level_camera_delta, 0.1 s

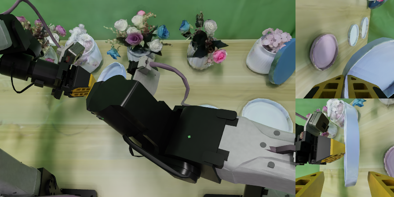R -83 386 210, -50 56 66, 72 69 -3, 54. L -141 439 270, 87 50 -4, 50 -87 -1, 2. Camera 575, -1 88 47, 100 1 0

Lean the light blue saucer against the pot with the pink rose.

R499507507499501499499 L500500500500500500498
